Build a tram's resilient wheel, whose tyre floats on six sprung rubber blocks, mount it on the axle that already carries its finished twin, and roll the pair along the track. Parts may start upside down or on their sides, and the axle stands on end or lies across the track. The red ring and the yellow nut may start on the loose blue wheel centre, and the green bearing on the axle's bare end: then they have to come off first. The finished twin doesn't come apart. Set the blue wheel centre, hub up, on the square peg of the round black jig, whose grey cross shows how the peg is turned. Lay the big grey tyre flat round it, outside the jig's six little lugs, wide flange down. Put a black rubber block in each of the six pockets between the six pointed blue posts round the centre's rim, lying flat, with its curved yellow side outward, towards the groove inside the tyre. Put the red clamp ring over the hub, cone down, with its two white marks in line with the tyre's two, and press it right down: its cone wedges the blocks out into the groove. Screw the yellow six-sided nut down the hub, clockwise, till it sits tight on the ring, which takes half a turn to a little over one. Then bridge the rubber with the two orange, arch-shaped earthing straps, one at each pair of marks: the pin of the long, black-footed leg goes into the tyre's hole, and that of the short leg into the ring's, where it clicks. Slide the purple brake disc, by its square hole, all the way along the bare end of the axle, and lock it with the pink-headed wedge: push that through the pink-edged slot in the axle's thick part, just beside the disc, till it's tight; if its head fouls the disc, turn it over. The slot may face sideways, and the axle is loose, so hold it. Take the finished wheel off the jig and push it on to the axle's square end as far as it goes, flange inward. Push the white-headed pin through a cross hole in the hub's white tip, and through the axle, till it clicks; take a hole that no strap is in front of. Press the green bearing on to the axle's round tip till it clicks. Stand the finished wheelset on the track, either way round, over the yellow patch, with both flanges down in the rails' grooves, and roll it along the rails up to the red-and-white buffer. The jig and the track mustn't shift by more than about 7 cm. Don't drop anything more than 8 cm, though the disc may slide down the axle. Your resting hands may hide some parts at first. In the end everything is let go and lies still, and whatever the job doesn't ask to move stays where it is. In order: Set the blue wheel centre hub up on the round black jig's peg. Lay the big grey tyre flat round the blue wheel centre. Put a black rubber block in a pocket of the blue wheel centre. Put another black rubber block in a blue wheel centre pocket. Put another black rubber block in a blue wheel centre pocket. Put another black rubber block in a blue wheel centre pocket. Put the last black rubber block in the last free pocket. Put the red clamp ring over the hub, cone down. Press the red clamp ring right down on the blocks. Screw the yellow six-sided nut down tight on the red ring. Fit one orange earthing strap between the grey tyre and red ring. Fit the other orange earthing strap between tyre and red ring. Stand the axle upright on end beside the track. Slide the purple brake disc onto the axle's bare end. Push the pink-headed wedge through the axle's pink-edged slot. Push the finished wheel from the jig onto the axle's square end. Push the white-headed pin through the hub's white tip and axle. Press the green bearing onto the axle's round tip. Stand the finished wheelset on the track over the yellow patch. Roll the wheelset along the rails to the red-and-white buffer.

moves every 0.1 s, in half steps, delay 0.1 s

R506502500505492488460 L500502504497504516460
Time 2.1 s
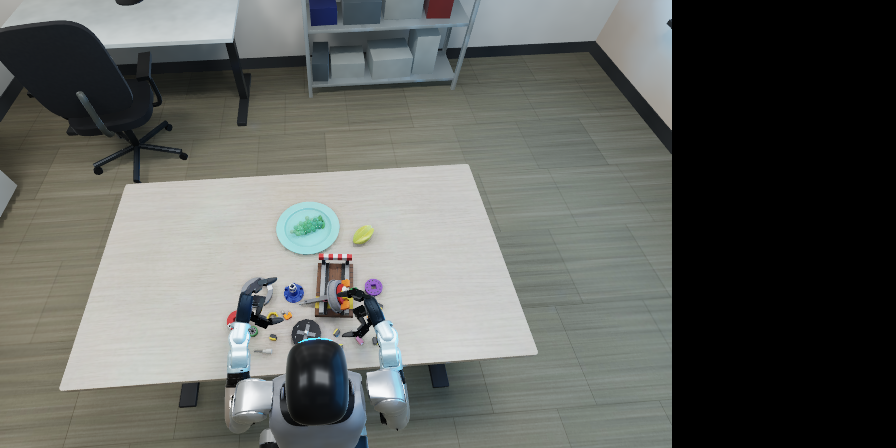C556 R504758348405470488492488599099e538767285 L456749353596514524485454588095e434763284

R514502501507482478460 L502504508494506530460
R530504502510476470460 L503510516492510542460
R544508504512476469470 L503514524492510544465
R560510505512478469482 L502522532490508544476
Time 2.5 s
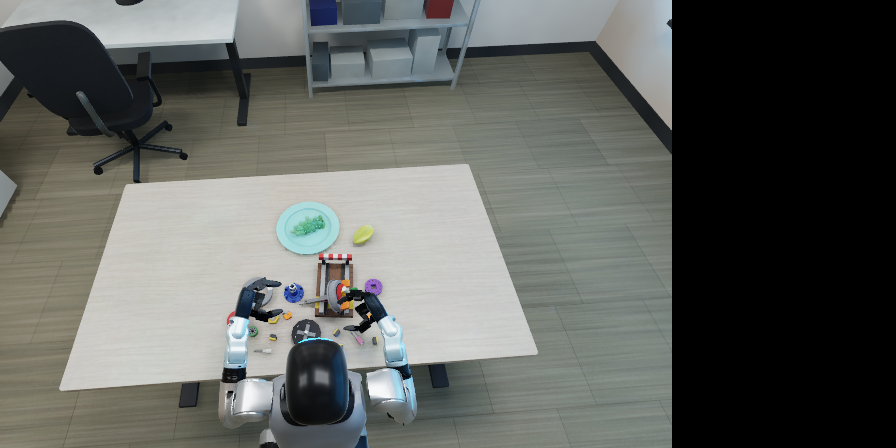C556 R507758348404483476478485597059e543765289 L457749354593531519497455589056e430761287

R570510506512478471492 L500530538488506543487
R580508506511478473500 L500536544488506543495
R586508506513478473500 L500538548490506544500
R562502507509488482500 L496530534491504528500
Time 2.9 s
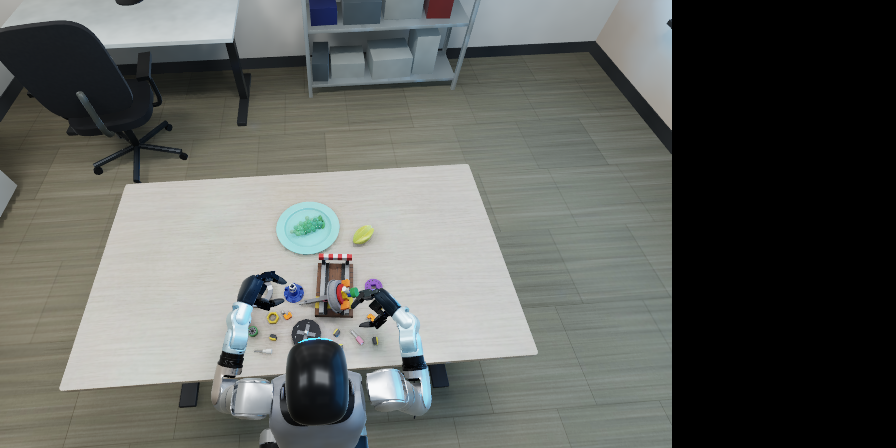C556 R518761349408504461460485591046e551761293 L458753361583555511514461591039e426756296

R564502507509488482500 L496530534493504528500
R572502508511484479500 L498532540492504534500
R564502507511488483500 L496524536494504530500
R566502505511486483500 L496530536494504532500
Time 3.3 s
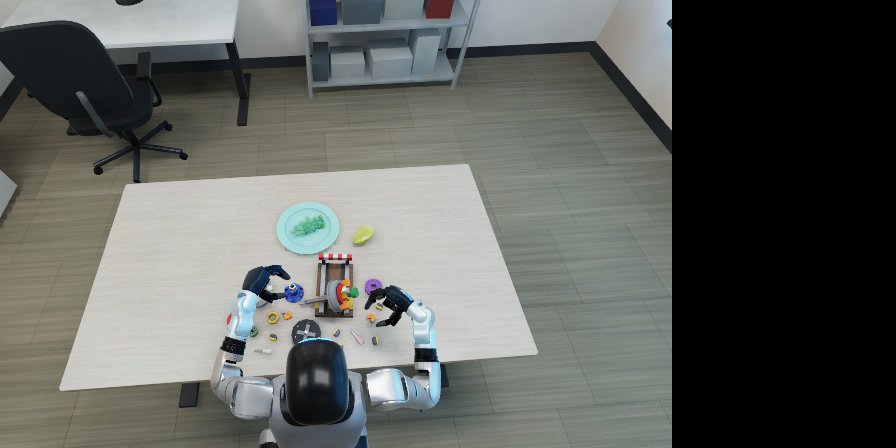C556 R528762349415518451449487585046e556757296 L459758368572570505525468592039e426753304

R576502506511484479500 L496534542494504536500
R564498509511490483500 L496526536497502528500
R560500507511488483500 L494532534494502530500
R566500505511484477500 L496536538494506536500
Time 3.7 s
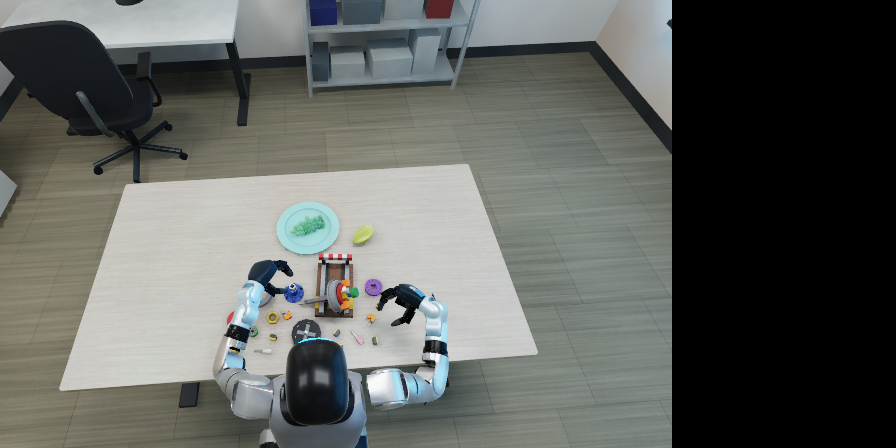C556 R537764350423530444439490579046e559753301 L460764373558581499533477592039e427749311

R570500508514480471500 L500540544494508544500
R564506503514478471500 L496546538492508546500
R548504502514478471500 L496548530492506544500
R536502500512480471500 L495542522492506542500
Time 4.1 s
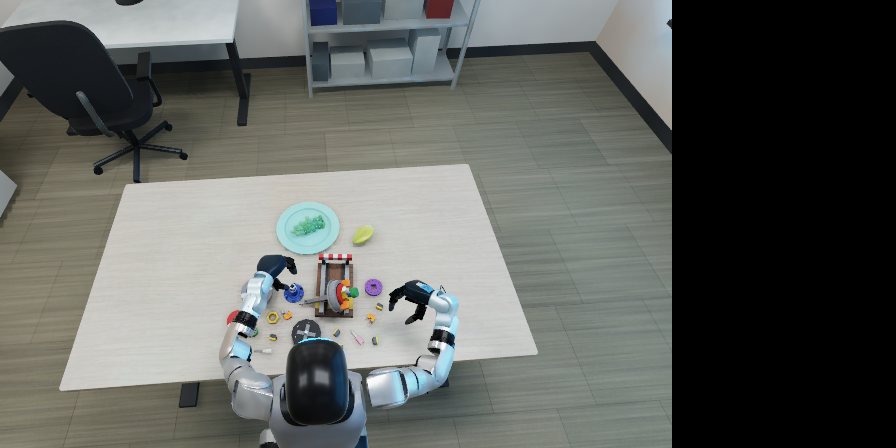C556 R547764351438546437427496568046e560749307 L461771379536593493543490590039e431746319

R522498501509486478500 L493528516496502530500
R514496503507494488500 L491518512499500518500
R510492505 L495514510501500510500
R510490505 L499510510502500506500
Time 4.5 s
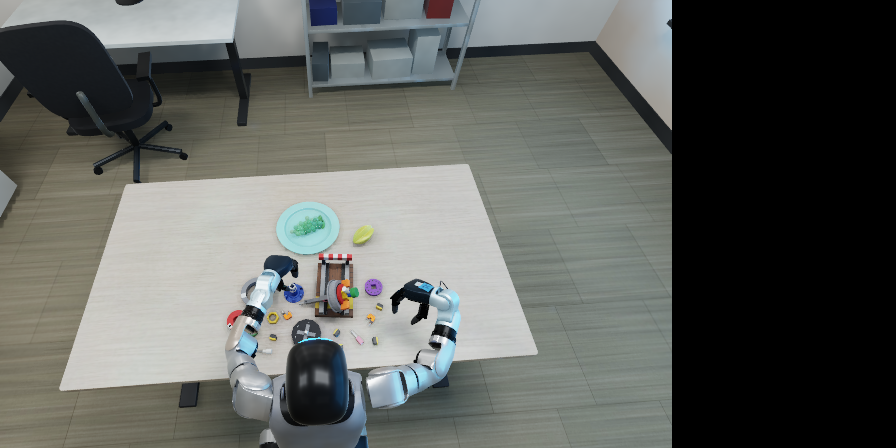C556 R549765350450554433421502561046e561747309 L461778380520597487547502588039e435744322

R510490505 L499506510
R508490504 L497504510504498504500
R508490504 L497504510504498504500
R508490504 L499504510
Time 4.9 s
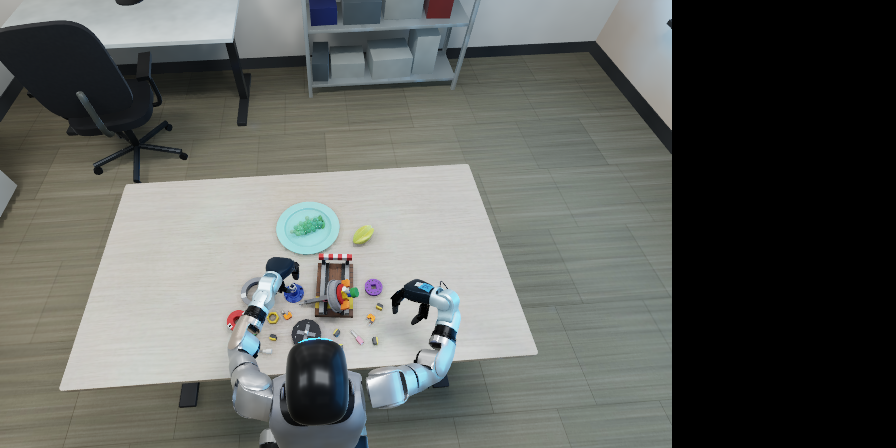C556 R549765350450555433421502561046e561747309 L461781380518597487547504588039e437744323

R508490504 L497500510
R508490504 L497494510
R508490504 L497488512
R508490504 L499488510
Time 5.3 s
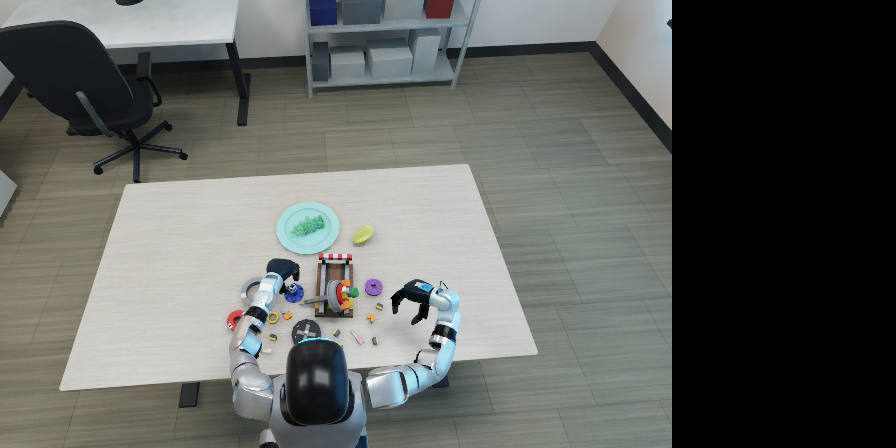C556 R549765350450555433421502561046e561747309 L461783380517598486547504588039e437745323

R506490504 L499488510
R504492504 L499488510
R502494504 L499488510
R500496504 L499488510
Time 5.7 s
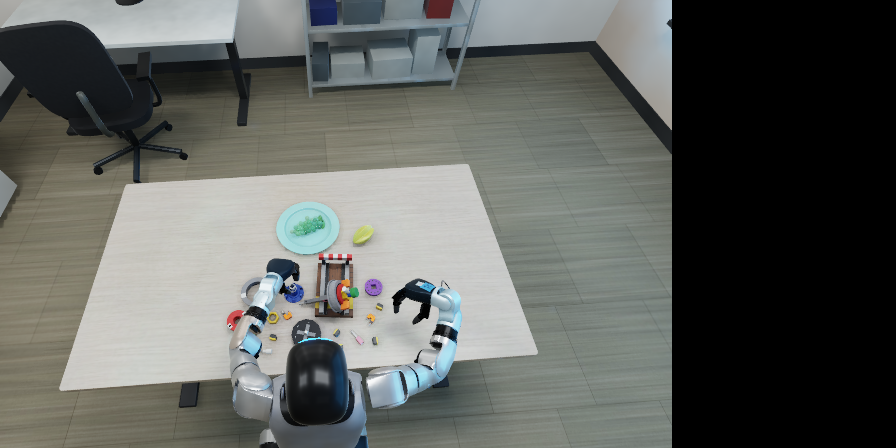C556 R550765350450556434421502562046e561746309 L461783380517598486547504588039e437745323

R500496502 L499488510
L499488510
R502496502 L498490508
L498492506
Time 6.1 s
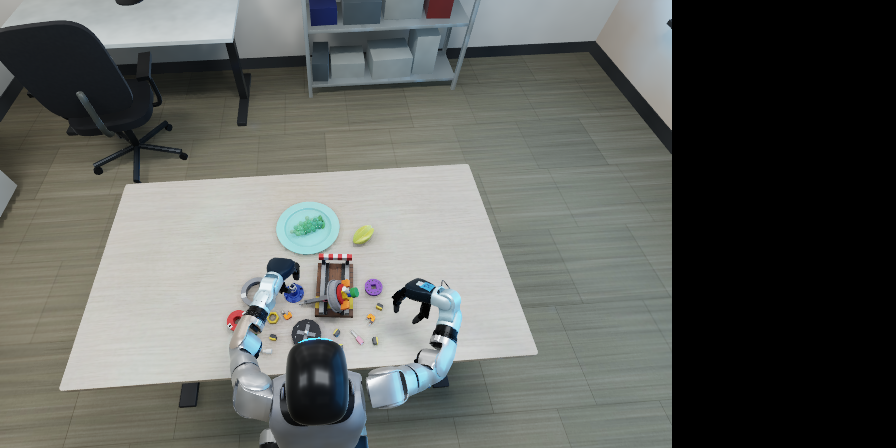C556 R550765350450556434421502562046e561746309 L461782381517598487547503588039e438744323

L498496504
R500496502 L498496504
R500496502 L498496504
L500494504
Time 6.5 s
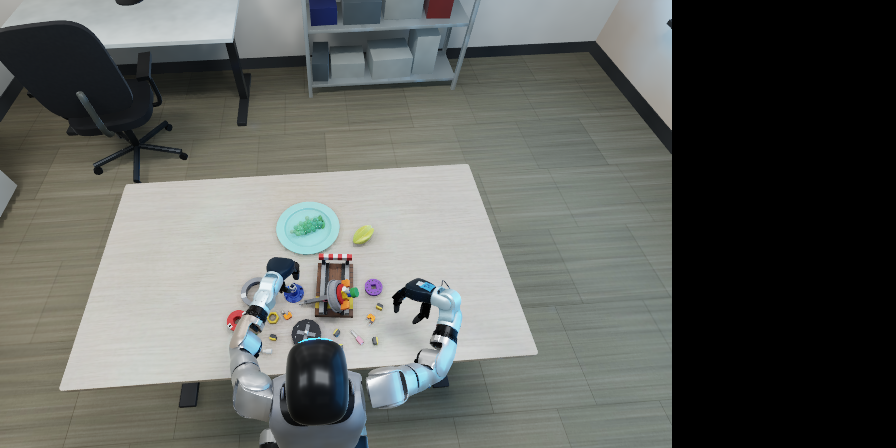C556 R550765350449556434421502562046e561746309 L461782381517598488547503588039e438744323

L500494504
L500496504
L498496502
L498496502
L500496502
L498496502
L498496502
L498496502
L498496502
L498496502
L498498502
L496500502
L492504502
L494514500
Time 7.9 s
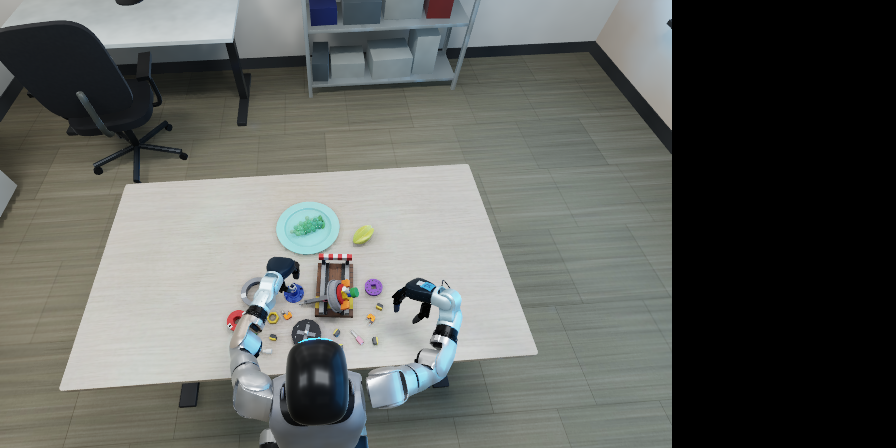C556 R550764351449556434422502562046e561746309 L461782381517598488547503588039e438744323

L496518500
L498520500
L500516498
L500514498
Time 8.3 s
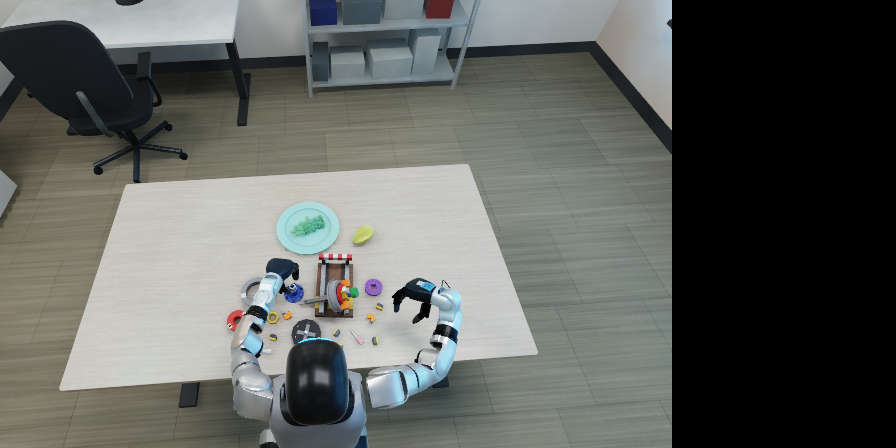C556 R550764351449556434422502562046e561746309 L461785381517598488546502589039e439745323

L502514498
L502518498
L500518498
L500512500
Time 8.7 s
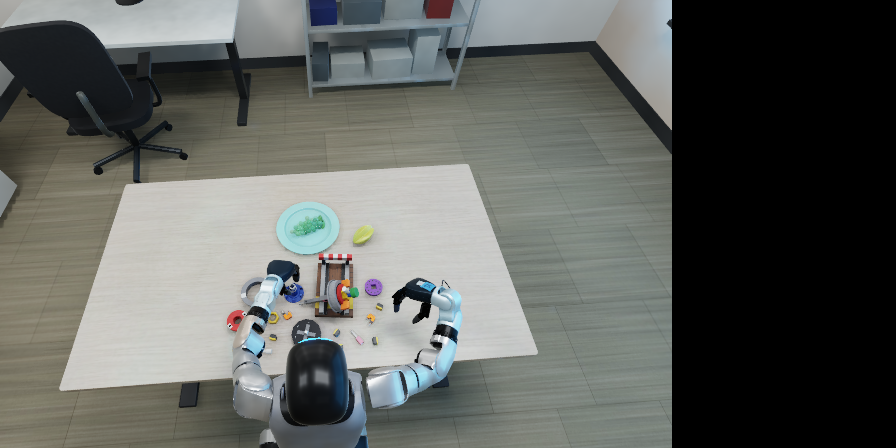C556 R550764351449556434422502562046e561746309 L461787381517598488546502589039e440745323

L500506500
hold
hold
L500500500500502502472
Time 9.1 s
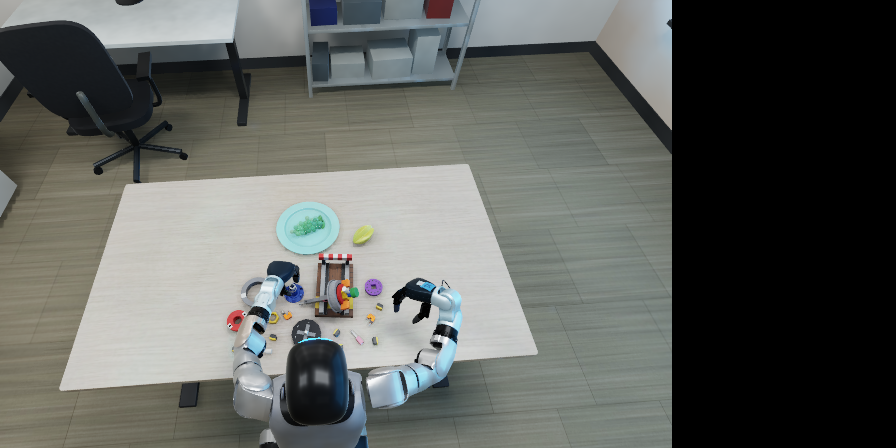C556 R550764351449556434422502562046e561746309 L461788381517598488546502589039e440745324

L500500500500502502472
L500500500500502502481
L500500500500500502493
L500500500500500500493
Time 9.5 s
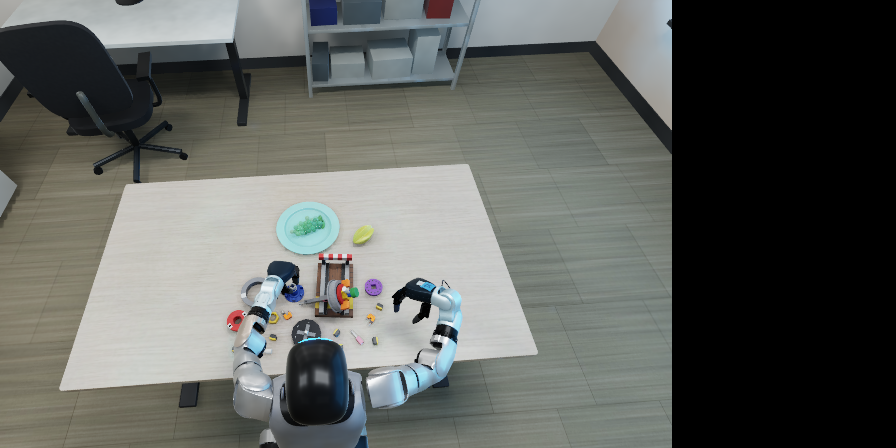C556 R550764351449556434422501562046e561746309 L461788381517598488547503588020e440745324

L500500500500500500493
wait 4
L500482500
L500462500
L502448508500502504490
L503444518498502504490
L511436511495502516490
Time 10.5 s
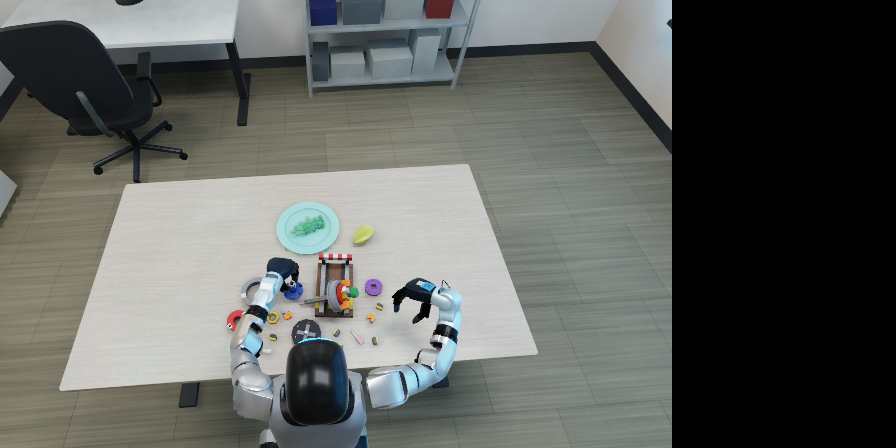C556 R550764351449556434422501562046e561746309 L461782382514598488548504588020e438744324

L516428497491504526490
L522440465492504530490
L527454443495504526490
L523468443497504520490
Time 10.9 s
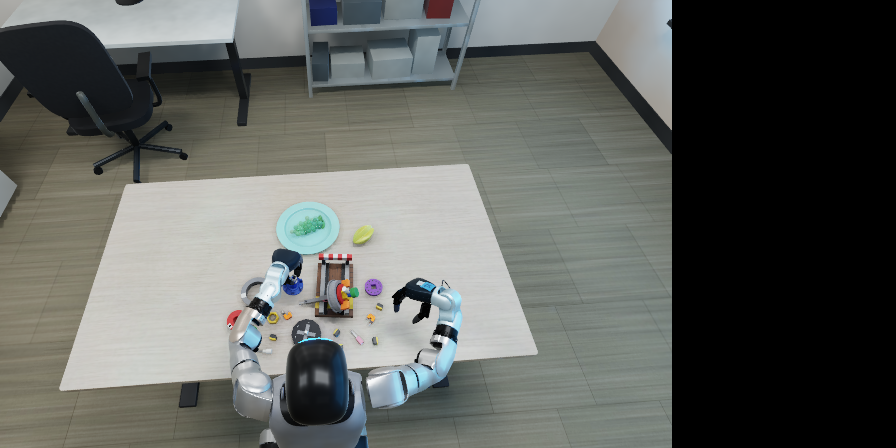C556 R550764351449556434422501562046e561746309 L464771380500598483549515586020e438740326

L525476439502492504490
L522484431504482492490
L519486439507480488490
L517486441511478487490
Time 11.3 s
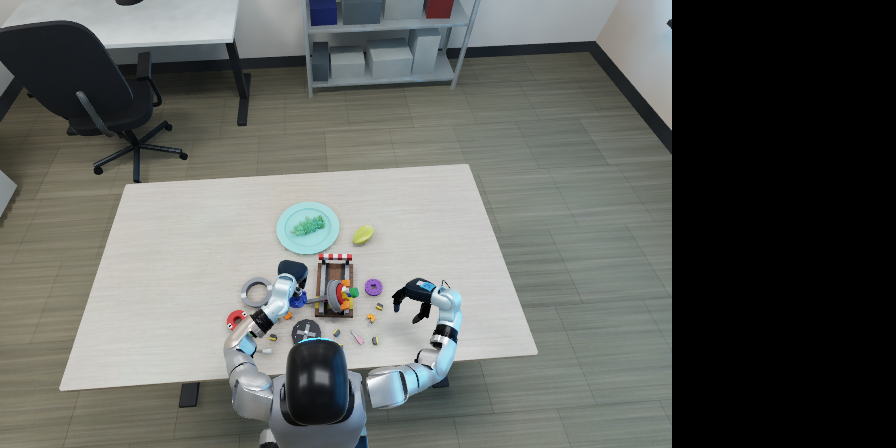C556 R550764351449556434422501562046e561746309 L469769368498598481545518587020e434744321

L515494435511474487490
L513498439509478486490
L515502443511478487490
L511510446509480486490
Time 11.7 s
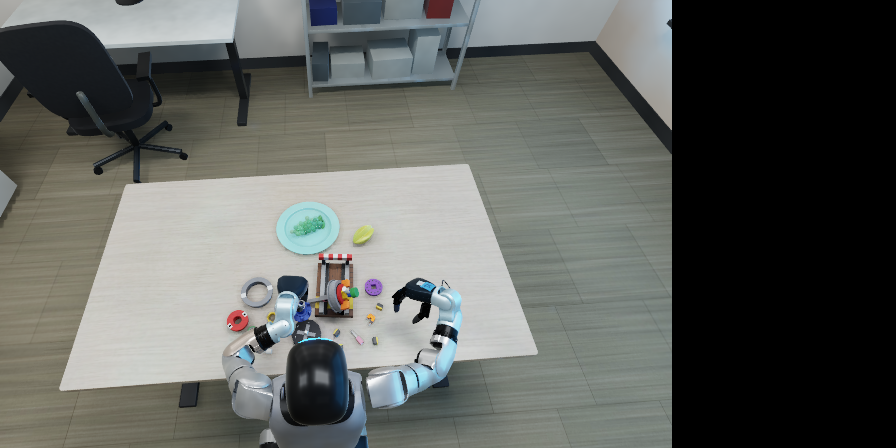C556 R550764351449556434422501562046e561746309 L472769356507599485535511593020e433749317

L511512448509480486490
L508508458509482488490
L505504474506488492490
L503510482506492494490e510526468
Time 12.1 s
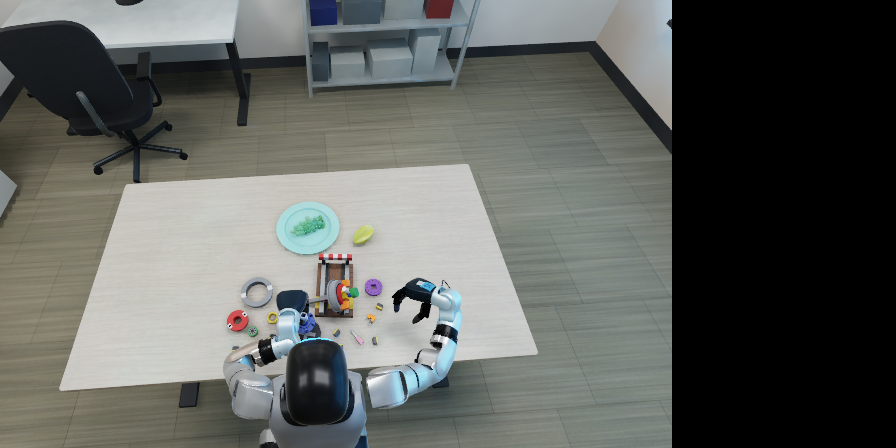C556 R550764351449556434422501562046e561746309 L474771348515598490526506596020e434753312

L501516486504494496490e512530465
L500514492504494496490
L496508500506494498490
L498512496504494498490
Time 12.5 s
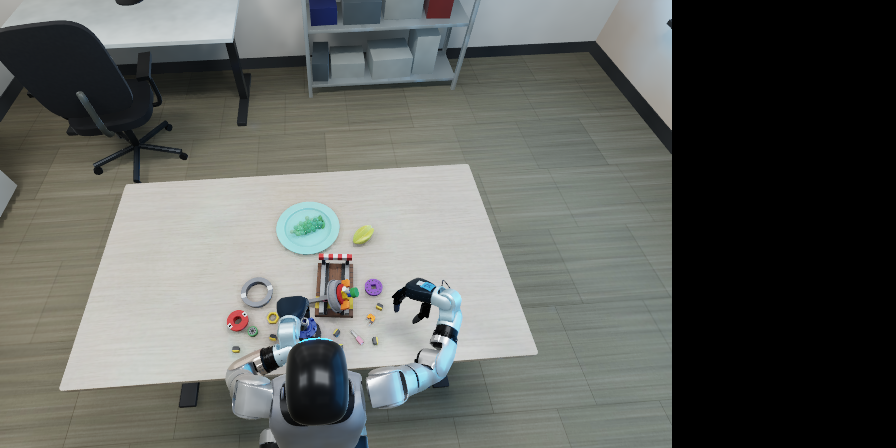C556 R550764351449556434422501562046e561746309 L474774345518598492523504597020e435757308

L498514492502494498490
L498516492502494498490e510518470
L498512494e509518472
L498506498
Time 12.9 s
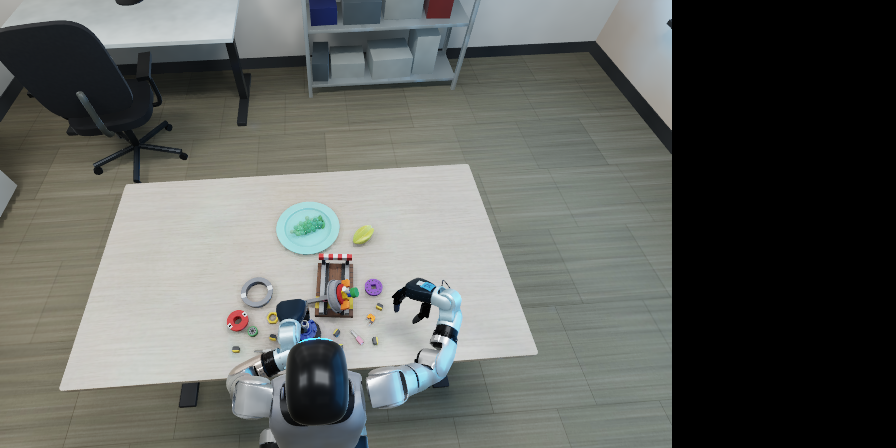C556 R550764351449556434422501562046e561746309 L474776344519598492521504598020e436759305

L496498504
hold
hold
hold
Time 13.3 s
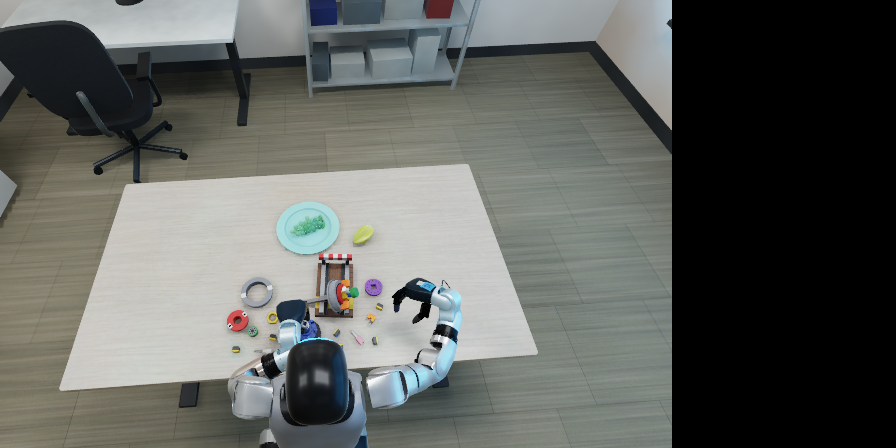C556 R550764351449556434422501562046e561746309 L474776344519598493521503598020e437760303

hold
hold
hold
hold
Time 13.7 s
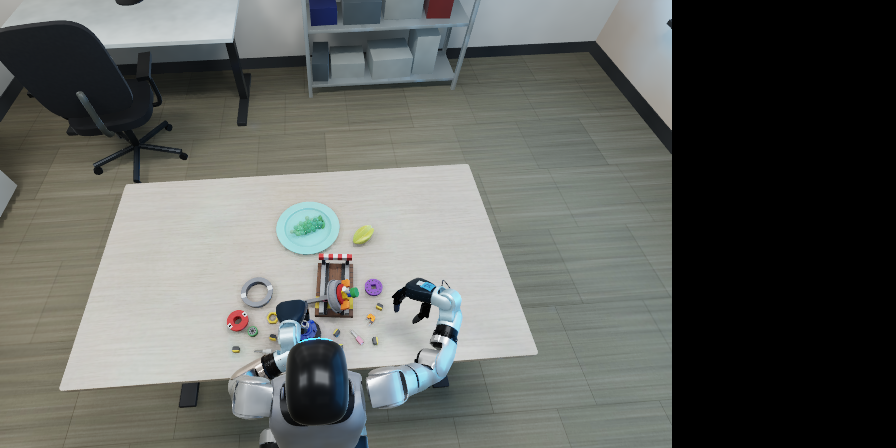C556 R550764351449556434422501562046e561746309 L474776344519598494520502598020e437760303

hold
L498502496
L498502494498500498490
L500502496
hold
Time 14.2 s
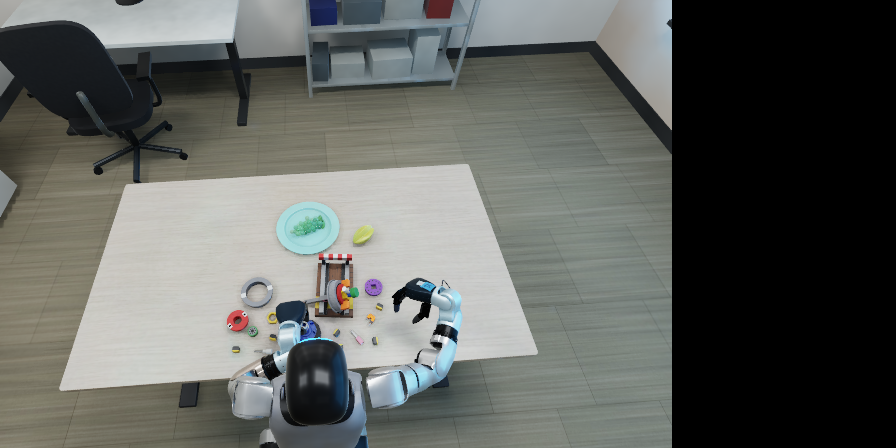C556 R550764351449556434422501562046e561746309 L474777344519598493519503598020e437760302

L500508500
L500516498
L500522498
L502522500
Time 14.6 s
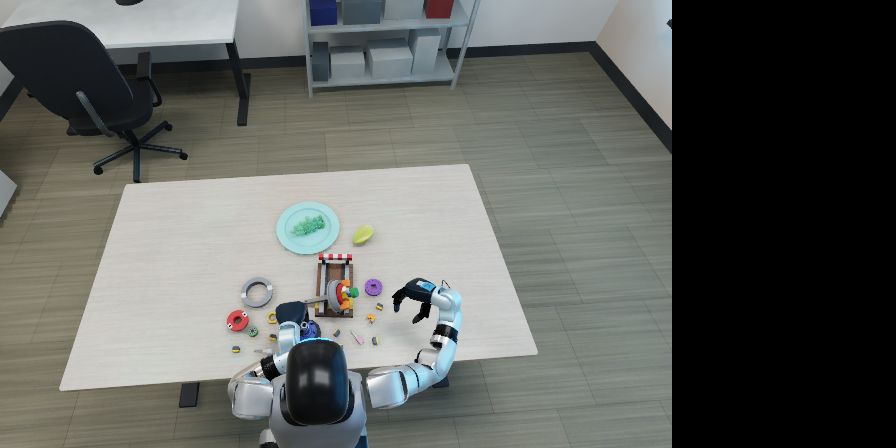C556 R550764351449556434422501562046e561746309 L474778344519598494519503598020e437761301

L502518500
L502516500
L502516498
L500518498
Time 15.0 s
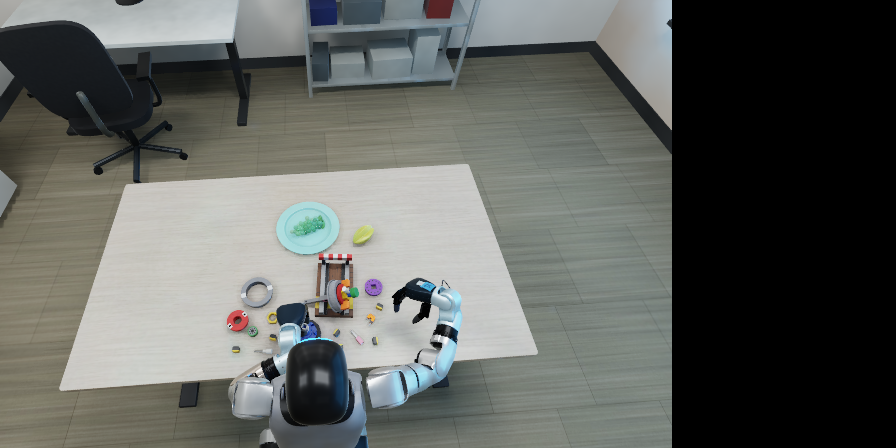C556 R550764351449556434422501562046e561746309 L474781344520598494519503598020e437761299

L500512498
L502508498
L502504498
hold
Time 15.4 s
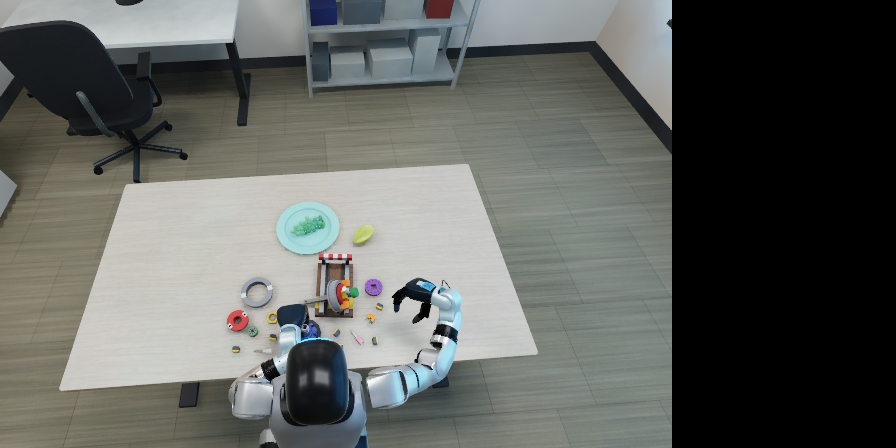C556 R550764351449556434422501562046e561746309 L474783344520598494519502598020e438762298

hold
hold
hold
hold
hold
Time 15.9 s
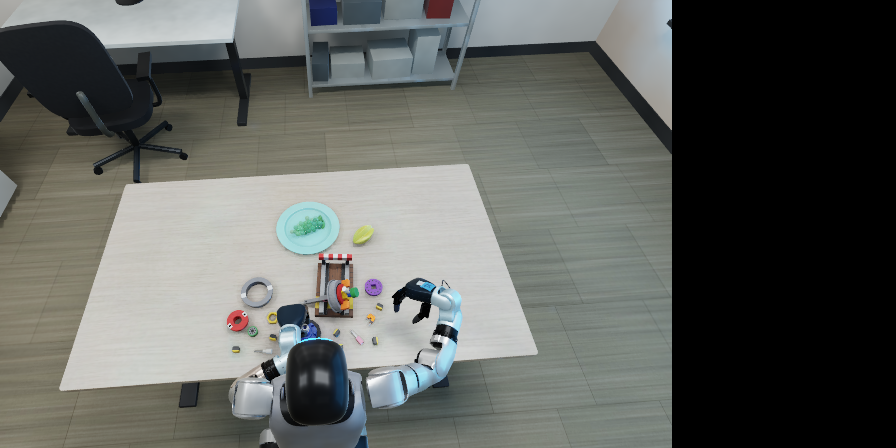C556 R550764351449556434422501562046e561746309 L474783344520598494519502598020e438762298

hold
hold
L500502498500500500527
L500502498500500500527
L500502498500500500520
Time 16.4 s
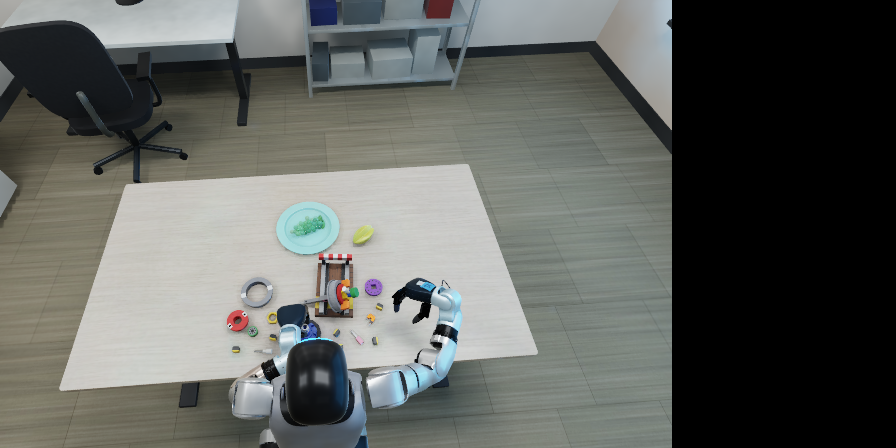C556 R550764351449556434422501562046e561746309 L474784343520598493519503598024e438762298

L502496502502502500514
L502496502502502500510
L502496504502502500508
L500494504502500500507
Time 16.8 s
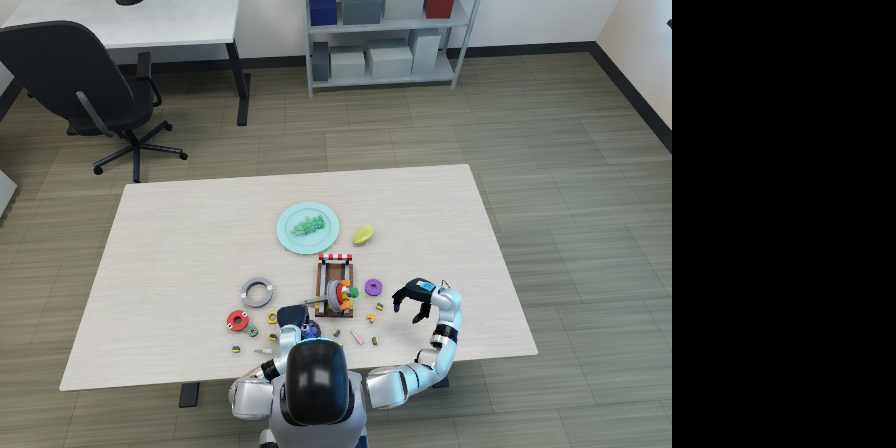C556 R550764351449556434422501562046e561746309 L474784343520598492520504598035e438762298

L500494504502500500506
L500494504504500500505
L498474506504500500505
L496454508504500500505
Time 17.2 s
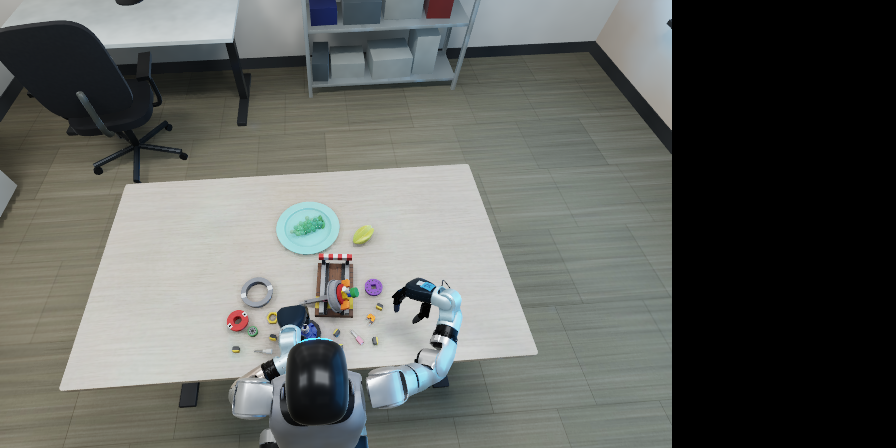C556 R550764351449556434422501562046e561746309 L474784343520598491520505598036e437762298

L496438508506500500505
L496436504506500500505
L467436518506500500492
L440436533506500498492
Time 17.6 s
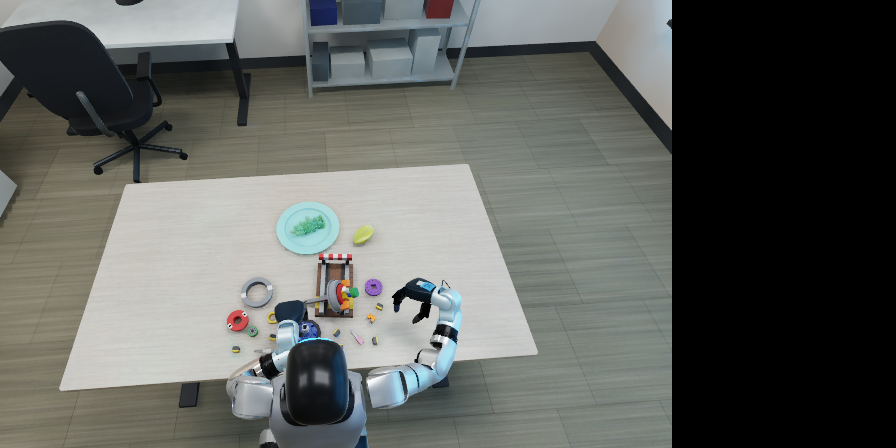C556 R550764351449556434422501562046e561746309 L472775344519598491520505598036e435759303

L428454542504500496495
L432472545504502496500
L432484545
L450488535
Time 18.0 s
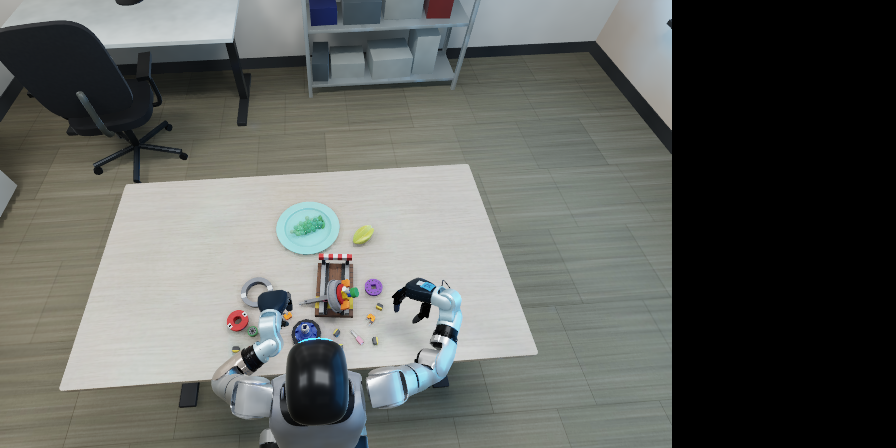C556 R550764351449556434422501562046e561746309 L460770350519598492520505598034e426754304

L450494537
L440498541
L426502546
L446496537
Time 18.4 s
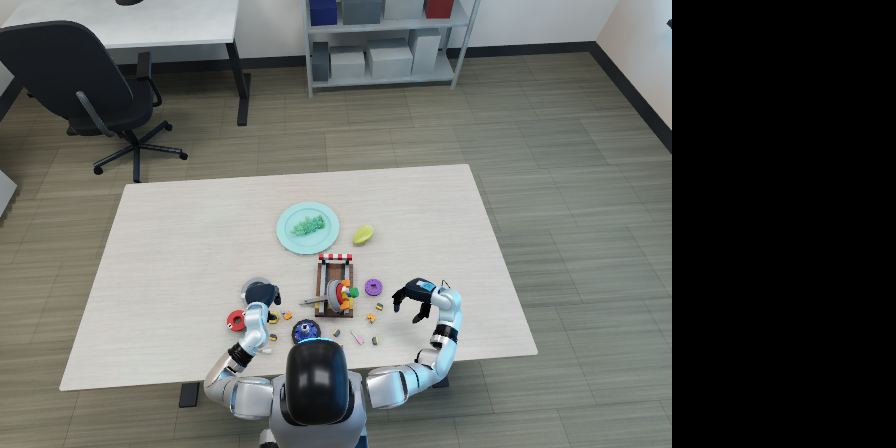C556 R550764351449556434422501562046e561746309 L450772355519598491520505598033e422752301

L446502537
L438508541
L426514546
L444504535
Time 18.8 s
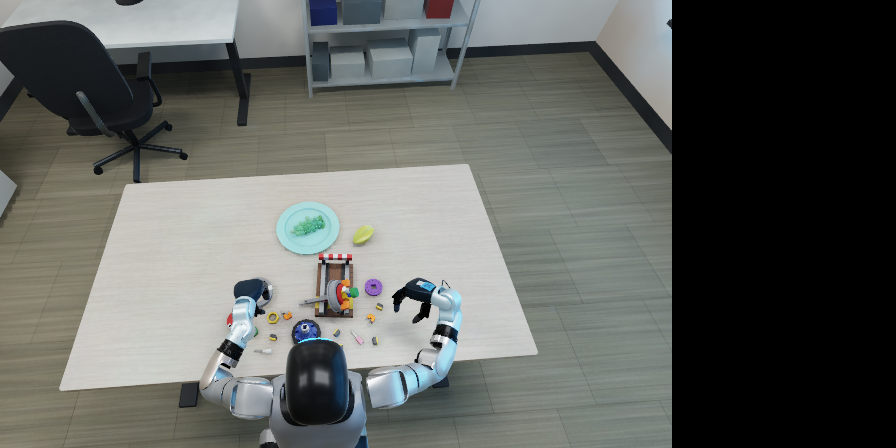C556 R550764351449556434422501562046e561746309 L440775361519598491520505598033e420750301

L448510535506500500500
L448518537506500500500
L446522537506500500500
L452520530
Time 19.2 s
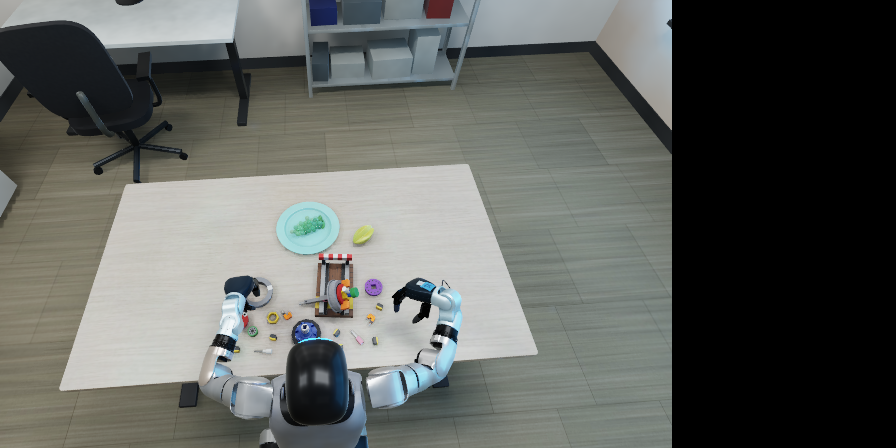C556 R550764351449556434422501562046e561746309 L432780366519598491521505598033e420748303

L473508521
L487510515
L495510512
L497512512
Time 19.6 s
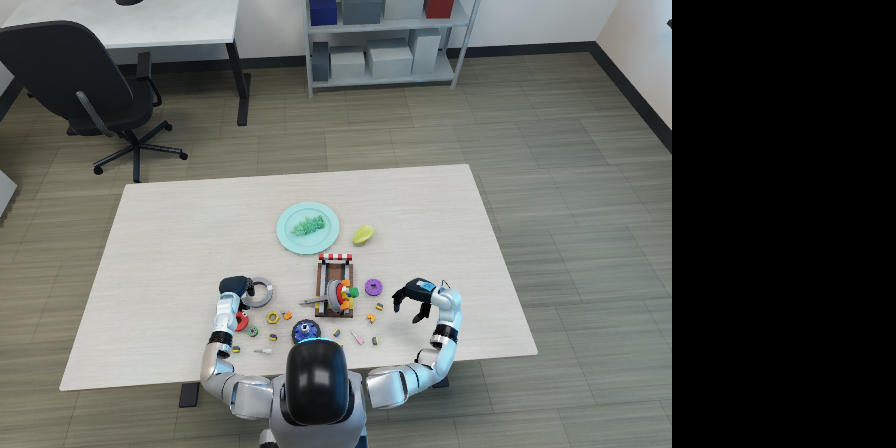C556 R550764351449556434422501562046e561746309 L427785368519598491521505598033e421747306

L495508512
L495504512506500502500
L495502512506500502500
L497502512
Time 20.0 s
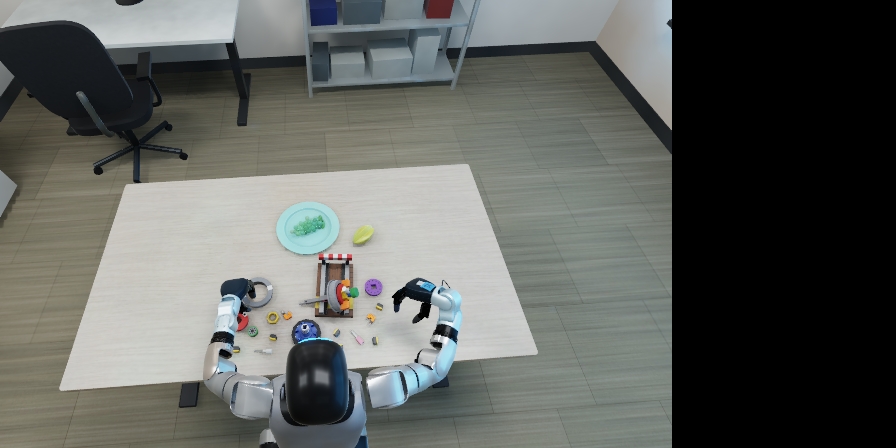C556 R550764351449556434422501562046e561746309 L427789368520598491520505598033e422748307

L495502512
L495496512
L495492512
L497488512
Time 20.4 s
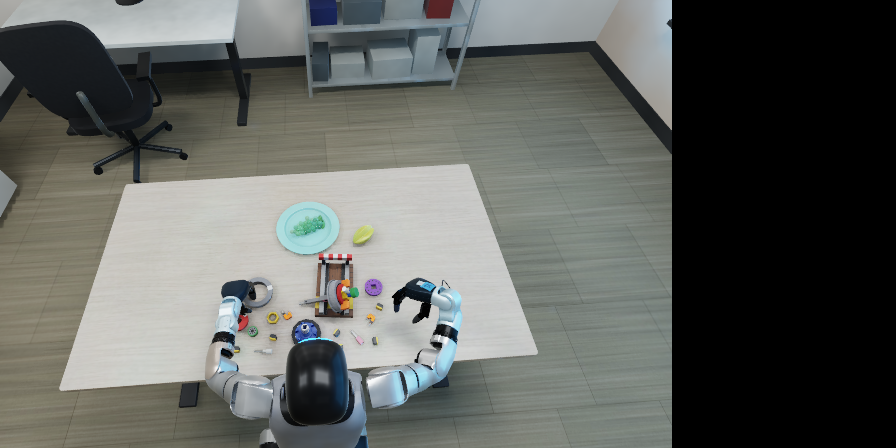C556 R550764351449556434422501562046e561746309 L427791368520598491521505598033e423749307

L497486512
L499484512
L497484512
L497484512
L497484512
L497484512
L497484512
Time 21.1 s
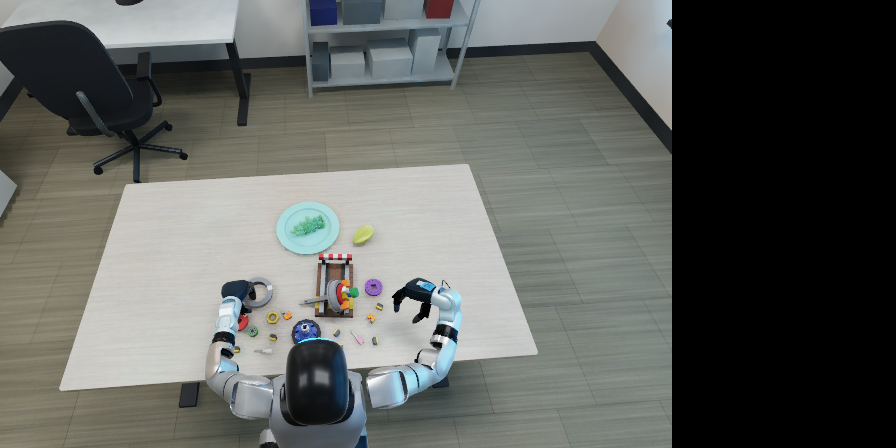C556 R550764351449556434422501562046e561746309 L427791368519598491521505598033e423749307

L497488510
L498492508
L498494506
L498496504
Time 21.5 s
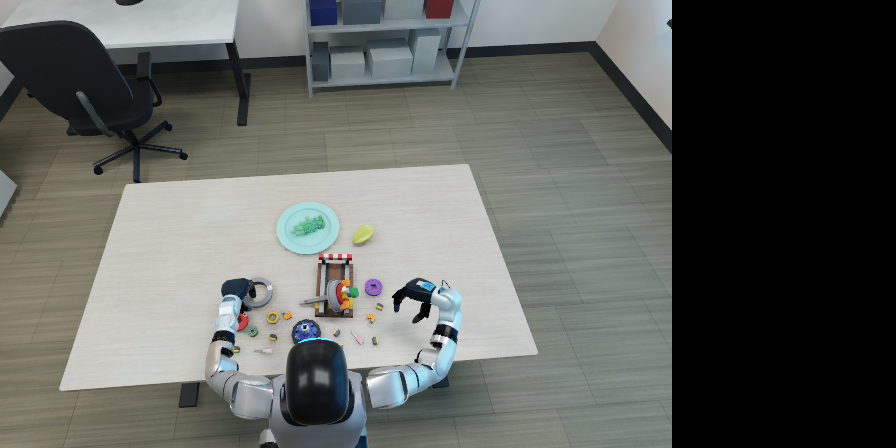C556 R550764351449556434422501562046e561746309 L427790369519598492521503598033e423748308

L498498502
L498498502
L498498502
L498498502
L498498502
L498498502
hold
L500508502
L502518500
L502522500
L504518498
